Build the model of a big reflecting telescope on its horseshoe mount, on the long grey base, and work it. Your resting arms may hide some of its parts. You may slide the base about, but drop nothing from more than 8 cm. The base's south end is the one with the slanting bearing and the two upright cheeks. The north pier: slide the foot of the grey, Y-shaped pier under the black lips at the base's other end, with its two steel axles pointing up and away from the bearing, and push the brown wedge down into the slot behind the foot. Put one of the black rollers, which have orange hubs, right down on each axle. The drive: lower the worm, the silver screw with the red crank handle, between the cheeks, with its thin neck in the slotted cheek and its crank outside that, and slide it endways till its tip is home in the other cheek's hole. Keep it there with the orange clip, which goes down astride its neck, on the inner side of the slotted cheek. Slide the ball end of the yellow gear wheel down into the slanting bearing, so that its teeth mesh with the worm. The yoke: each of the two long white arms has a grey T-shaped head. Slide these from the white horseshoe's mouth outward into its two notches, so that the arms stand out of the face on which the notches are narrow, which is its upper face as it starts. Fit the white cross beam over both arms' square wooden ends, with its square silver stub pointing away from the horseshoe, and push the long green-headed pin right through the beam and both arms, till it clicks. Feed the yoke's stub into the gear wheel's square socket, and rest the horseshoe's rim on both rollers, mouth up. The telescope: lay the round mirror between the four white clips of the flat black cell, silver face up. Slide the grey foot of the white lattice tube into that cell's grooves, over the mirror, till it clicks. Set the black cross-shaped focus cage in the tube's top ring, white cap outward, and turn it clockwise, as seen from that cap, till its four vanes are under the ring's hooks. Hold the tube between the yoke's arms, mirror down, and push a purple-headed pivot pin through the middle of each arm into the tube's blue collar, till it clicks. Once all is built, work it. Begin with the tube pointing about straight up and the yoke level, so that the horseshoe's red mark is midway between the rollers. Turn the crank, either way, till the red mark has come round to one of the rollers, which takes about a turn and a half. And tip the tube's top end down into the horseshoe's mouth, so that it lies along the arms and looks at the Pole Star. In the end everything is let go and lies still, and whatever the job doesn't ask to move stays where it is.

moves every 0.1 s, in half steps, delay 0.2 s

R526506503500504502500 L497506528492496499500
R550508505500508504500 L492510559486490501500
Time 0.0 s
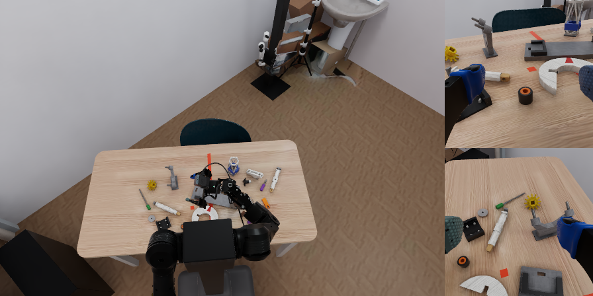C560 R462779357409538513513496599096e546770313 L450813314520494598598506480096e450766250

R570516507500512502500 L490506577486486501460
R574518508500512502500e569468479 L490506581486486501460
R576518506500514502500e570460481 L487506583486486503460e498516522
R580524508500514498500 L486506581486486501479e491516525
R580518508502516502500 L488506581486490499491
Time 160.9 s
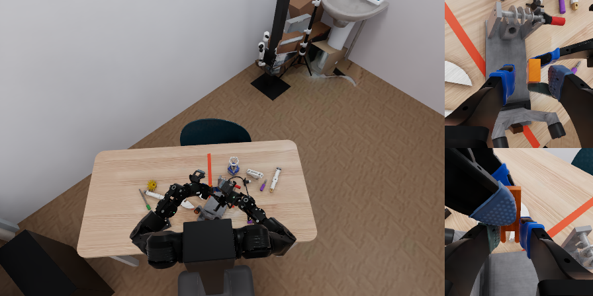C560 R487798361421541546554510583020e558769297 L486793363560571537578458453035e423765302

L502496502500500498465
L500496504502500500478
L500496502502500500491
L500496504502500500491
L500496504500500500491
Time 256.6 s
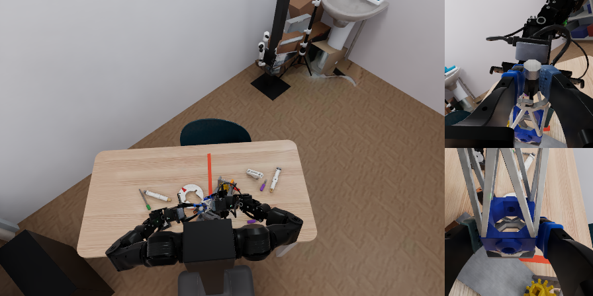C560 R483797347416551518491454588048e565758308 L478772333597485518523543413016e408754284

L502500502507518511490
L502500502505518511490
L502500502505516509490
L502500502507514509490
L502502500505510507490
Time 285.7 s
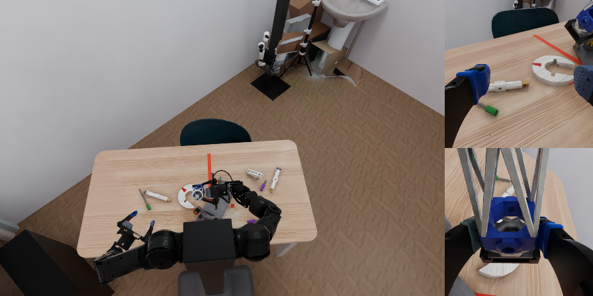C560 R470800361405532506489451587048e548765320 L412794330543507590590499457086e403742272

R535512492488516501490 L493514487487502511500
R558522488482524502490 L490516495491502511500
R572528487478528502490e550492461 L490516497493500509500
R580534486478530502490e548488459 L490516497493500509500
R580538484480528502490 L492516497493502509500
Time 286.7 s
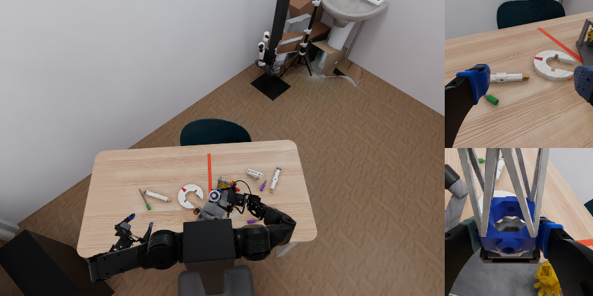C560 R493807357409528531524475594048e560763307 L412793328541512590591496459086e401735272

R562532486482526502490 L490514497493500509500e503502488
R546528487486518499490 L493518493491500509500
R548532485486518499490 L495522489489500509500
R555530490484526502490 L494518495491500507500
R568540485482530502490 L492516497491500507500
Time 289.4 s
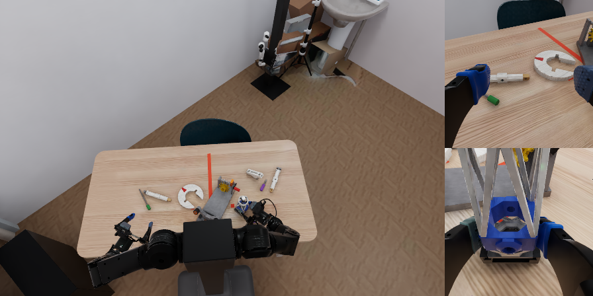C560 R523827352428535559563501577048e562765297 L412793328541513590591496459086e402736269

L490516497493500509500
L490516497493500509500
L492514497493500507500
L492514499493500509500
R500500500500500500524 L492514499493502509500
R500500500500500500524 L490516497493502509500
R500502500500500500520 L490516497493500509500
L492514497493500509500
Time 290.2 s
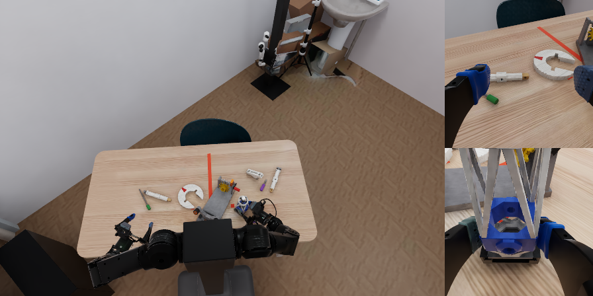C560 R523827352427535559563501577067e562765297 L412793328541513590591497459086e402736269

L492514497493500507500
L492516499493502509500
R515496487 L492516499493502509500
R529488475 L492514497493500507500
R549496475492510495500 L492514497493500507500
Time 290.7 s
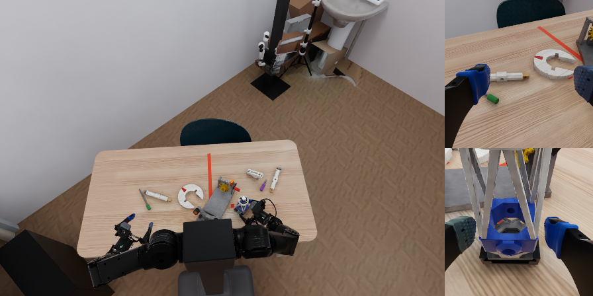C560 R523827352427534559563501578070e563764296 L412793328541513590591497459086e402736269

R562508482485522492500 L492516497493500509500
R563506494481530490475 L492514497493502509500
R558502502481532490475 L492514497493502507500
R553494509481532492486 L492514499493500507500
R553494511479532492500 L492516499493500509500
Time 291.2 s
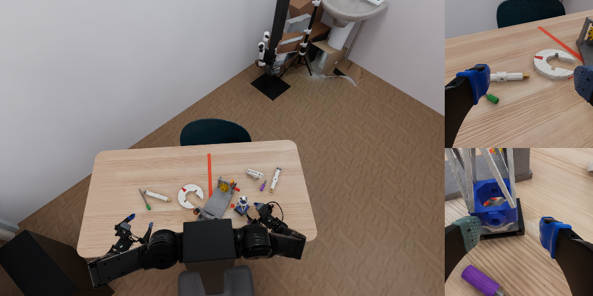C560 R535827350440543567577506564047e568759293 L412793328541513590591497459086e402736269

R549492515481530490500 L492516497493500509500
R546494519481530490500 L492516497493500509500
R542496522481532490500 L492516497493500509500
R542496524481532490500 L490516497493502509500
R538498526483532490500 L490516497493502509500
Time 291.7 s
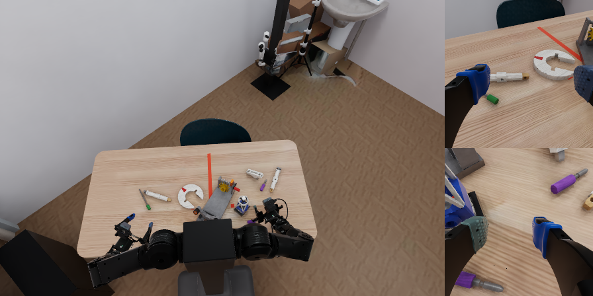C560 R546826354465559572592509538046e572754291 L412793328541513590591497459086e402736269

R535500530487532491500 L492514499493500507500
R531500535489534493500 L492514499493500507500
R530500541490536495500 L492516497493500507500
R524502545492536497500 L492516497493500509500
R521504546492538499500 L494514497493500507500
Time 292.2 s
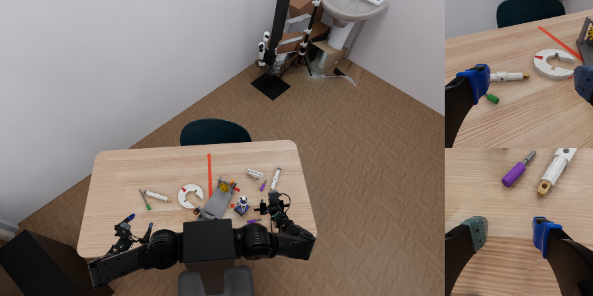C560 R556827361492571570600503508046e571754292 L412793328541513590591497459086e402736269

R521506546494538499500 L492514497493502507500
R520504544496534502500 L492516499493502509500
R511504533498524502500 L492514499493500509500
R509502529498520502500 L492514499493500509500
R508504523498518502500 L492516497493500509500
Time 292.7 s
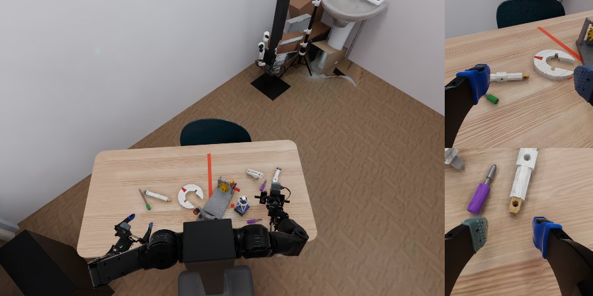C560 R562828370512574566598501480046e567760297 L412793328541513590591497459086e402736269

R508502523498518502500e477522510 L492516499493500509500
R506504519498516502500e479520508 L492516499493502509500
R503504512498512502500 L492514499493502509500
R503504510498510502500 L490514497493500509500
R507502513498510500500 L492514497493500509500
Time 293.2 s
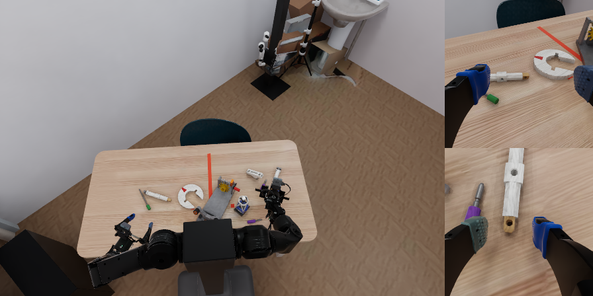C560 R563829374520576562595501468046e562764300 L412793328541513590591497459086e402736269

R507504513498512502500 L492516497493500509500
R505502511498508502500 L492516499493500509500
R502502504 L490514499493500509500
L490514499493502509500
L492514497493502509500
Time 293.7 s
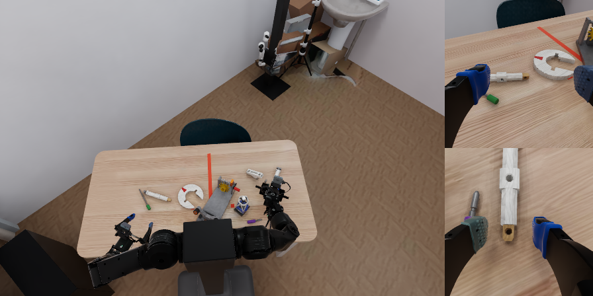C560 R565829377524576560592501462046e560765302 L412793328541513590591497459086e402736269

L492516497493500509500
L492516497493500507500
L492516499493500507500
L492514499493500509500
L492514497493500509500
L492516497493502509500
L492516497493502509500
L490514499493500509500
L492516497491500509500
L492516497493500507500
R499512510 L492516497493502509500
R498524516 L490514499493502509500
R494518516 L490514497493500509500
R494514517 L492516497493500509500
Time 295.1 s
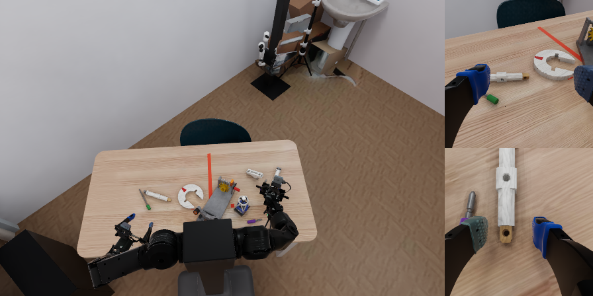C560 R566832377525577558592501461046e559766304 L412793328541513590591497459086e402736269

R498512518 L492516497493500507500
R500514516 L492514499493502509500
R499508514 L492514497493502509500
R499506512 L490514497493500509500
R501506514 L492514497493500507500
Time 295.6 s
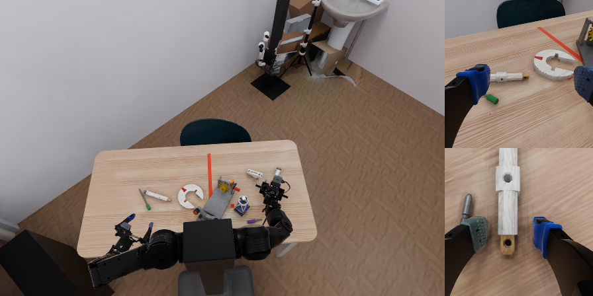C560 R566836380524578558592501460046e554768308 L412793328541513590591497459086e402736269

R501508514 L492514499493500507500
R501508514 L492514499493502509500
R499504510 L492516499493502509500
R497498506 L492516497493500509500
R498498504500498500460 L492514497493500509500
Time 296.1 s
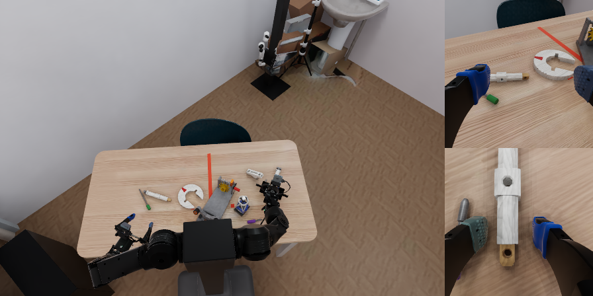C560 R566838382524577559592501460046e552768311 L412793328541513590591497459086e402736269

R500498502500498500460 L492514497493500509500
R500498502502500500468 L490516497493502509500
R500498502502500500482 L490516497493502509500
R500500502500500500482 L492514499493500507500
R498500502500498500482 L492514497493500507500
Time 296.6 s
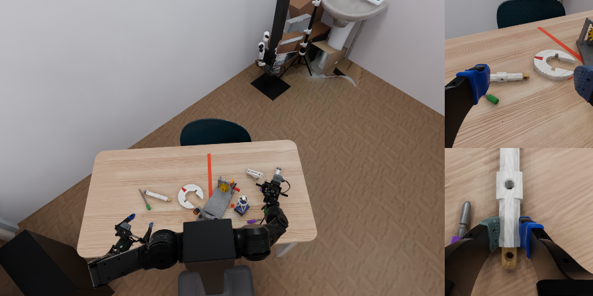C560 R566838382524577559592501461019e551768311 L412793328541513590591497459086e402736269

L492514497493500509500
L492514497493502509500
L492514499493502509500
L490516499493500509500
L490516499493500507500
L492514497493500507500
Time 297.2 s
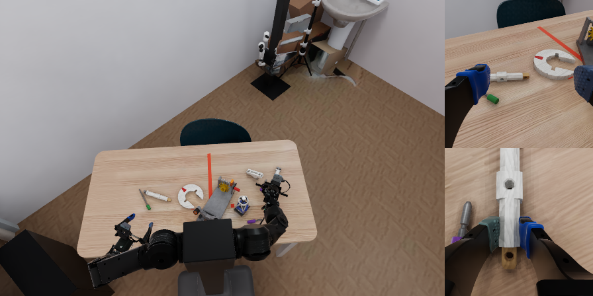C560 R566838382524577559592502461019e551768312 L412793328541513590591497459086e402736269

L492514497493500509500
L492514497493502509500
L492514499493502509500
L492514499493500509500
L492516497493500509500
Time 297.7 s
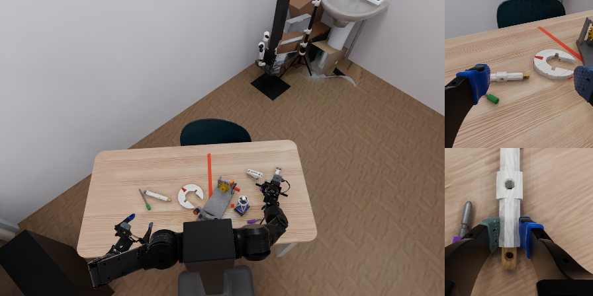C560 R566838382524577559592502461019e553767311 L412793328541513590591497459086e402737269

L492514497493502509500
L490514499493500509500
L490514499493500509500
R500478500 L504508521502500516500
R500456500 L518500542512500521500
R494436501499498506490 L527490555517500526460
R490430497497498510490 L530488557519500530460
R492444499499498508490 L522494542514502524472
R482448502499496510490 L514498536512502521491
R472446499495496514490 L512502535512500523500
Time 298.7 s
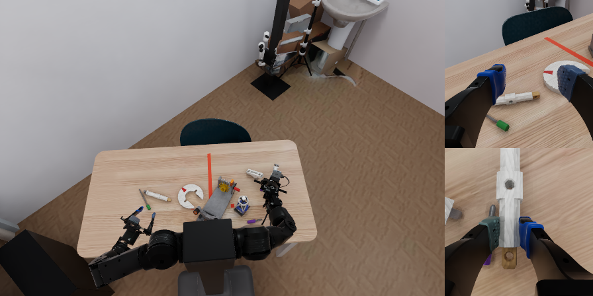C560 R561825383517579559593507464019e559764307 L419789338541504591590517459047e403739270

R461432504496492516490 L514500540514500524500
R475448506499494512490 L509502531508500519500
R469454507499494512490e502498496 L509502533508498519500
R455454503494494516490e496504500 L514504538512500521500
R439448506496492522490 L520500544516500522500
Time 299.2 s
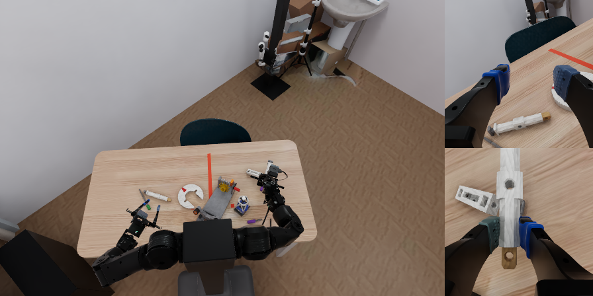C560 R553815382505584554593516468019e564760306 L424787345542498591586533461046e404743271

R451464503498494516490 L510504535510498517500
R451466505498494516490 L514506540510496517500
R440468500496492520490 L523508547512496521500
R427462503496490524490 L533504554516498522500
R447472505498492516490e479516508 L518504542511496515500
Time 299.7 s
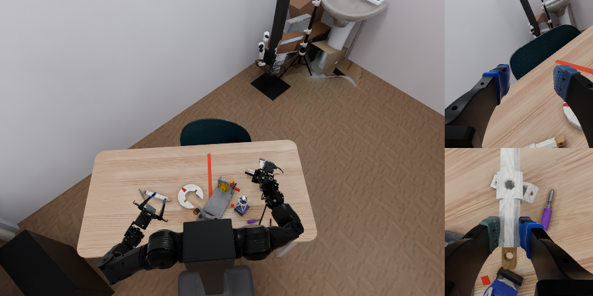C560 R540807382489586550592528473019e563761307 L432784353546490588580548464046e407750273

R449474505498492516490e475520508 L521508546511494515500
R436474499496492522490 L533514554512494517500
R422474494492488523490 L544512561516496518500
R446476500496492518490 L527508549511494513500
R447476503496492518490 L527510547509492513500
